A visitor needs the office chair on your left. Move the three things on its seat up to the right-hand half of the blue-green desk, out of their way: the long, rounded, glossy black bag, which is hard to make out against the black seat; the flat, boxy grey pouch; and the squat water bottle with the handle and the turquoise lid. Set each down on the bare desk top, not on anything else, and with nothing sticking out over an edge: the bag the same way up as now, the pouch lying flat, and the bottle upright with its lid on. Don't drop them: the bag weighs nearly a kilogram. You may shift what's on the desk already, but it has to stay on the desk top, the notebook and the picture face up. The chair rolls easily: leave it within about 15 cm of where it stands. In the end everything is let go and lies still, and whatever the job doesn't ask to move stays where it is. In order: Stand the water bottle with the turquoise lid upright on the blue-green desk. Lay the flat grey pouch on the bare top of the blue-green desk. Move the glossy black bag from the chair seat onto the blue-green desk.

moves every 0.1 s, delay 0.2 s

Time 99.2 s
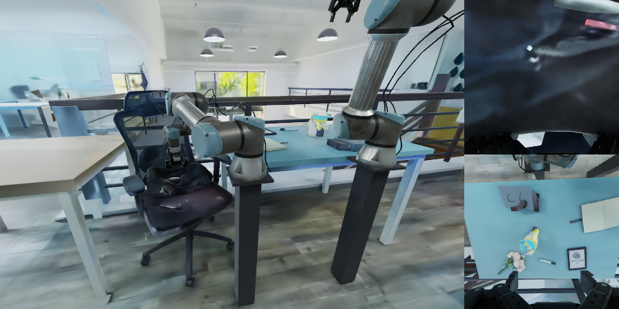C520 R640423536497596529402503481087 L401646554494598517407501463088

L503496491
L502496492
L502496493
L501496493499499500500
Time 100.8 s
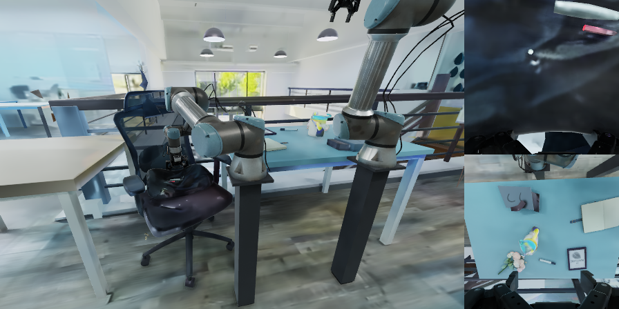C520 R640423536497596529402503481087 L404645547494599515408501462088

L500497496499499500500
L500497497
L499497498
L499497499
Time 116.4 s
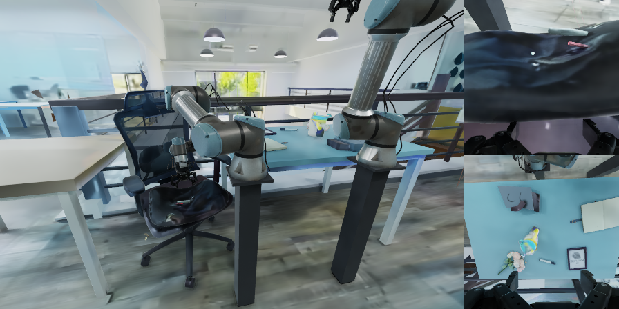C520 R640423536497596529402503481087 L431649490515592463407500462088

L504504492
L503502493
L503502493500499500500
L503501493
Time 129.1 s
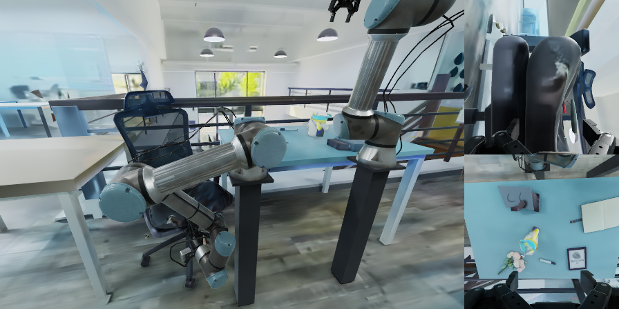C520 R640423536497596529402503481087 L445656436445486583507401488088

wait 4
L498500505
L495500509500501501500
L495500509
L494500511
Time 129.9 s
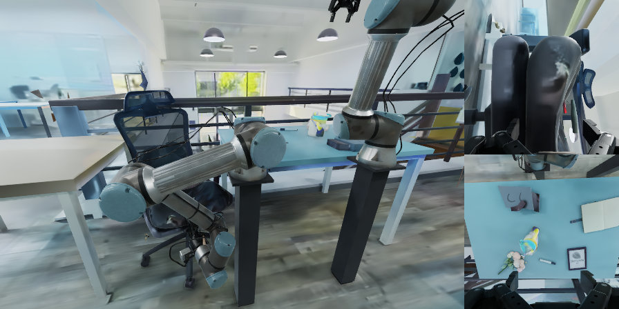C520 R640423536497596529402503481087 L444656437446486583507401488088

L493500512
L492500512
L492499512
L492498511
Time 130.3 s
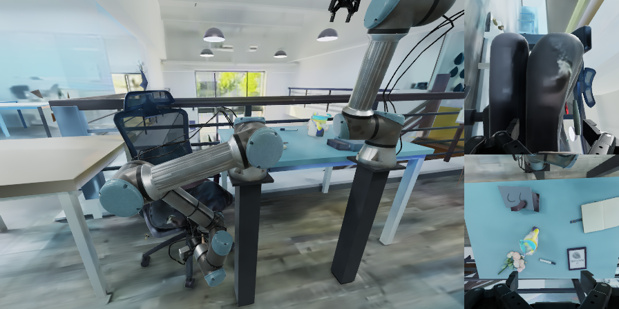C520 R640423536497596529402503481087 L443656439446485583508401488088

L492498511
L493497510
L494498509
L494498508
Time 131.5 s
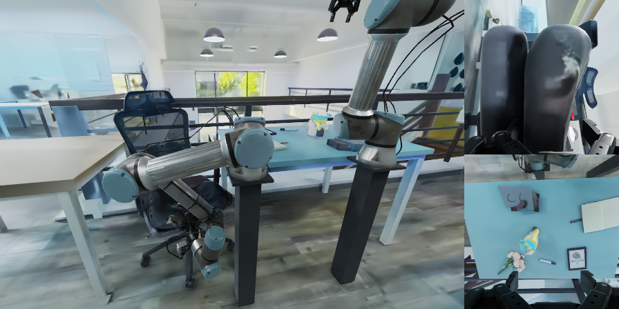C520 R640423536497596529402503481087 L439656446447485583508401488088

L497498503
L497498503
L497499503
L497499504
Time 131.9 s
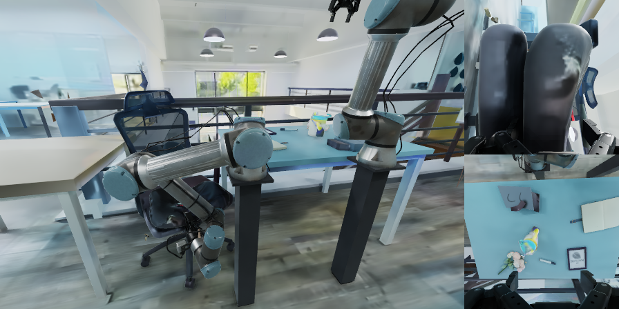C520 R640423536497596529402503481087 L439656447447485583508401488088

L497499504
L497498504
L497498503
L497498503
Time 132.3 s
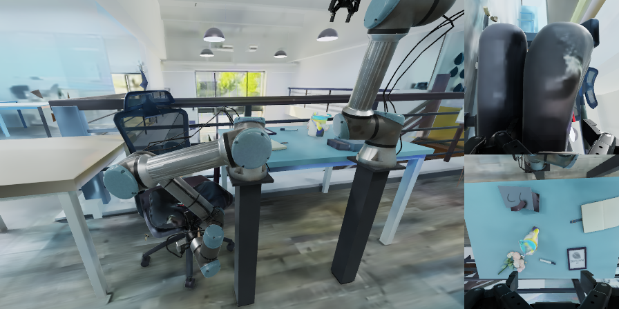C520 R640423536497596529402503481087 L438656447447485583508401488088

L498499503
L499499502
hold
hold
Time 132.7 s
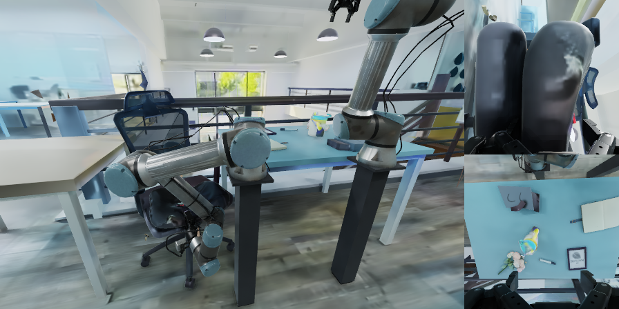C520 R640423536497596529402503481087 L437655448447485583508401488088

hold
hold
L500499500499500500460
L499499500499500500460
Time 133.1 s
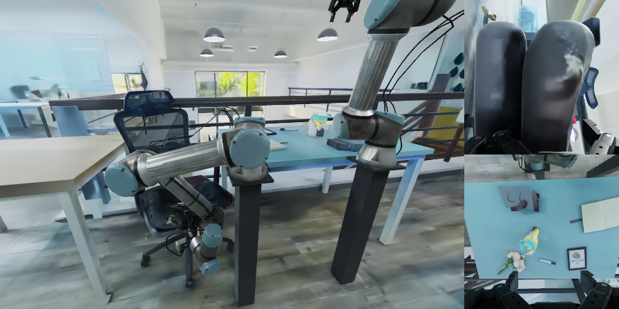C520 R640423536497596529402503481087 L437655448447485583508401488088

L499499500499500500460
hold
L500500500500500500460
L500500500500500500460
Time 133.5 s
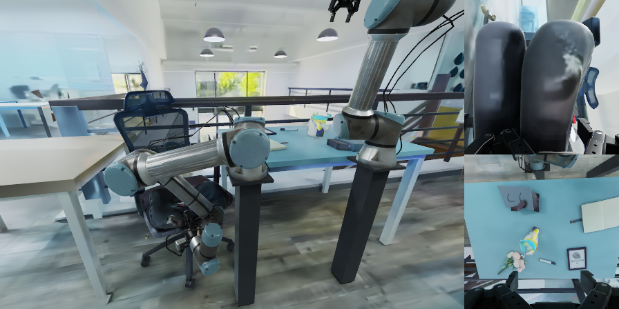C520 R640423536497596529402503481087 L437655448447486583508401488073

L500500500501500500460
L500500500501500500460
hold
hold
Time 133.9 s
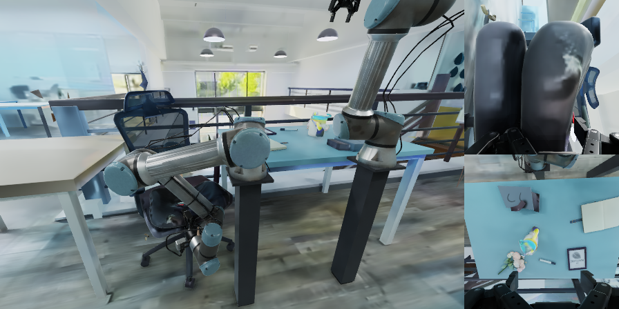C520 R640423536497596529402503481087 L437655448447486583508401489069

hold
hold
hold
hold
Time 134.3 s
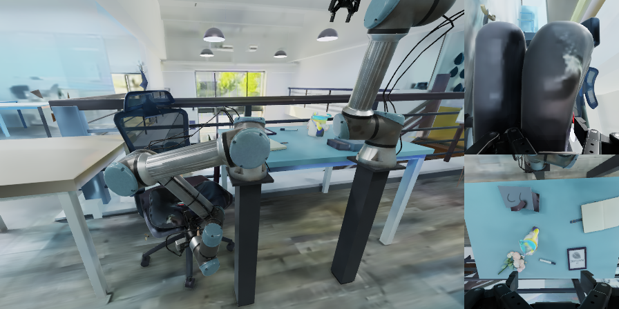C520 R640423536497596529402503481087 L437655448447485583508401488069

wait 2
L501494501497501500490
L502489502495502500490
L502484503493504501490
L502480505493504501490
L503478507492505501490
L503478508493505501490
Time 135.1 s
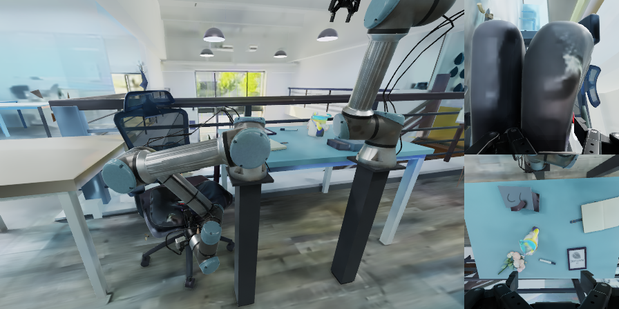C520 R640423536497596529402503481087 L438653449448489585508401492069

L503479511492505500490
L503480513491505500490
L503481514490506500490
L502482516490506501490
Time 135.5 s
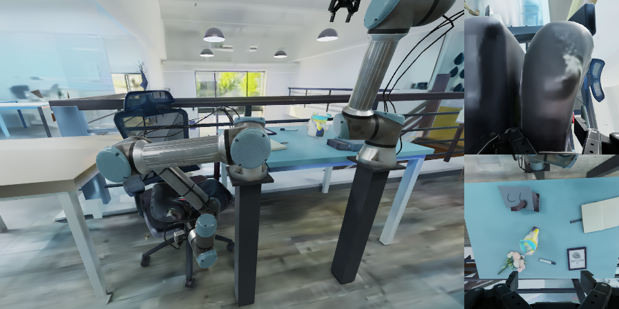C520 R640423536497596529402503481087 L438648451451493587508400497069

L502483518491506501490
L502484518491506501490
L502484519492505501490
L502484519492505500490
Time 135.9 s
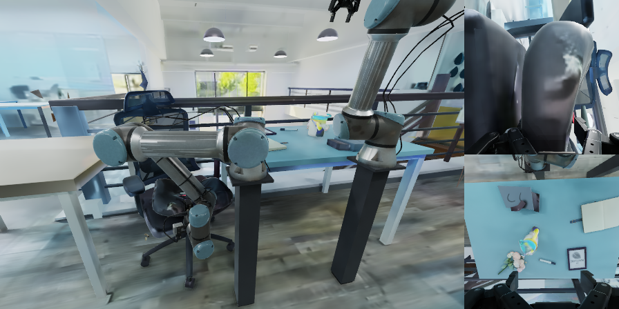C520 R640423536497596529402503481087 L439644455455500589508400505069

L502485519492505500490
L502485519492505500490
L502485519491505500490
L501485519492505501490
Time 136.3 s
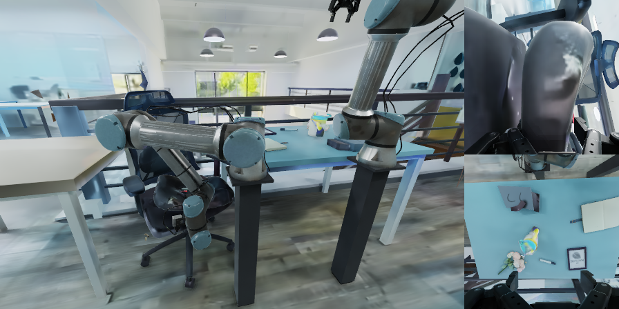C520 R640423536497596529402503481087 L439641459459507591509401511069

L501488514494504501490
L501492509496503501490
L501495505
L500497503
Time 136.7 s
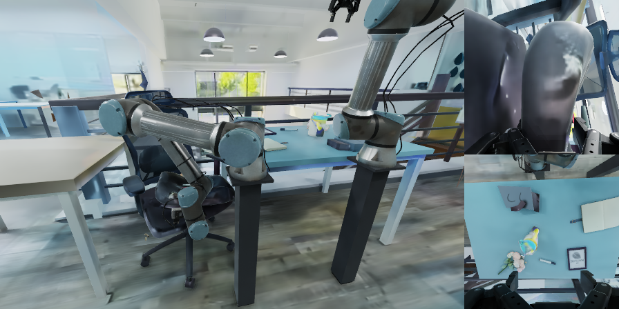C520 R640423536497596529402503481087 L439638463463512592509402517069

L500498501
L500498501
hold
hold
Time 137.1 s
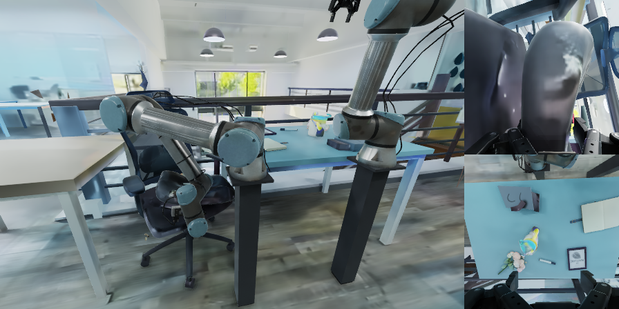C520 R640423536497596529402503481087 L439637464464514592510402518069

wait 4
L498499501
L493496504
L486490510500501500490
L476481517500502500490
L466472525500504501490
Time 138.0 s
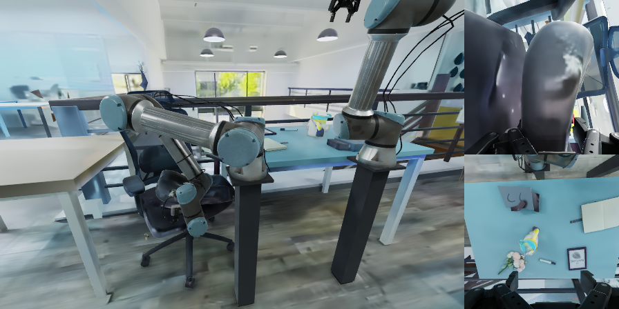C520 R640423536497596529402503481087 L439636465464514592510402518068

L458460534500505501490
L452448543501506501490
L449435551501507502490
L449421559501508502490
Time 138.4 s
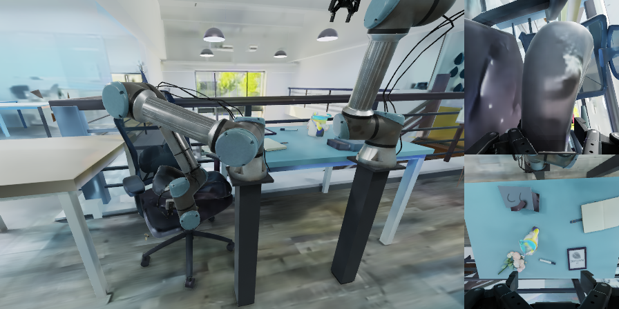C520 R640423536497596529402503481087 L432630470467513593511402518068

L451407565501509502490
L457393570501510502490
L470414555501507501490
L478403556501508502490
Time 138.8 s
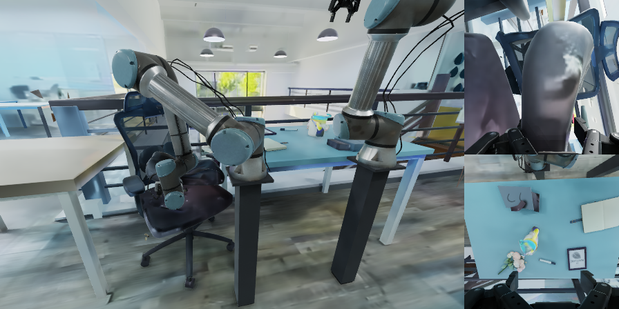C520 R640423536497596529402503481087 L420613483473512595514402516068

L487392558502508502490
L496374562502509502490
L499396549502507502490
L510386548502508501490
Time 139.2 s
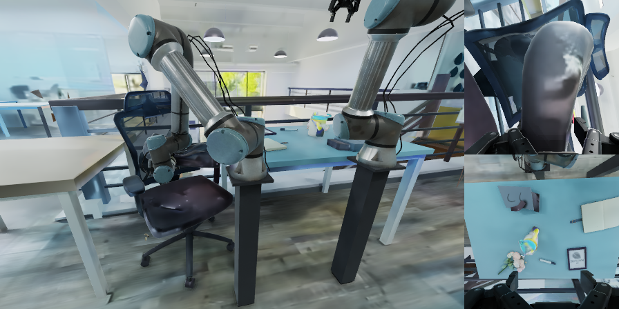C520 R640423536497596529402503481087 L413585499480511597516402514068

L521377544502508501490
L520401534501507501490
L531389532502508501490
L542382527502508502490
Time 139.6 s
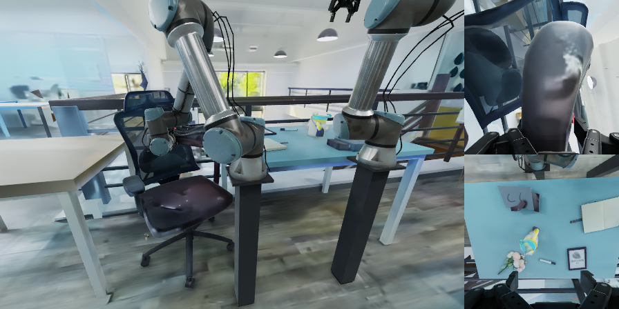C520 R640423536497596529402503481087 L416558511487509599518402511068

L535405519501506501490
L546396515502507502490
L554393508502507501490
L565386502502508501490
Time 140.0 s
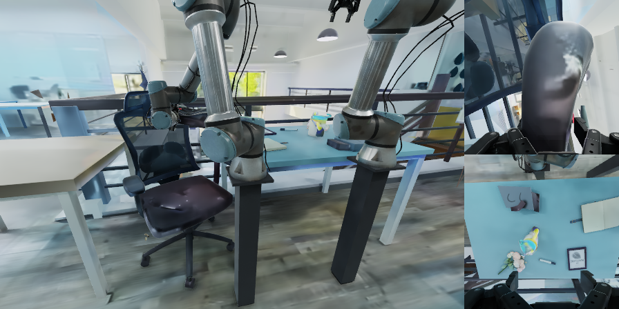C520 R640423536497596529402503481087 L424533517493508599520402509068

L553409499502506501490
L558412492502506501490
L559418486502506501490
L562420481502506501490
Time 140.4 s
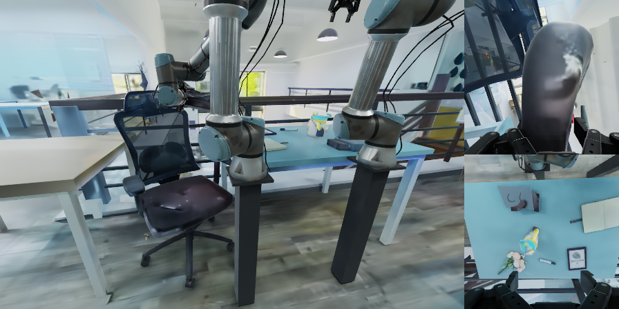C520 R640423536497596529402503481087 L437511518498506600521402507068

L561425478502506501490
L556435477501506501490
L547448479501505501490
L534462483501503500490
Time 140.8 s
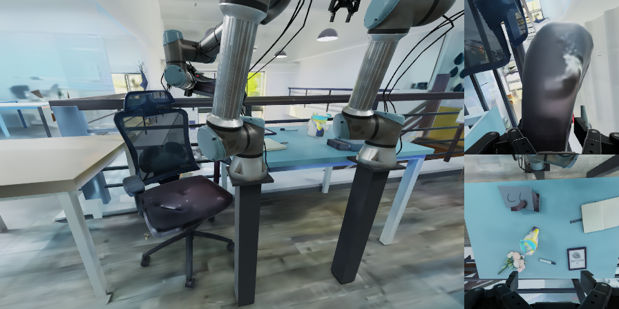C520 R640423536497596529402503481087 L451492514503505600522403504068

L522475489
L512485494
L505492497
L502495499
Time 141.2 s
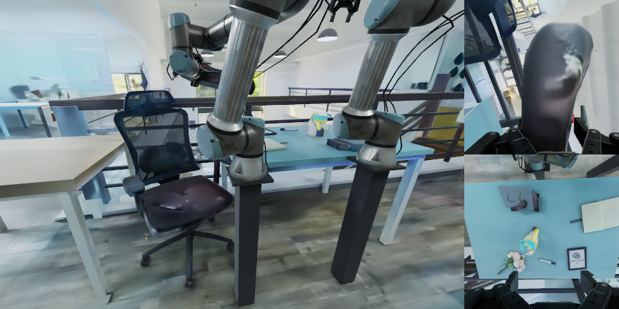C520 R640423536497596529402503481087 L461482510507504600523403503068

L500497500
L499498500
hold
hold
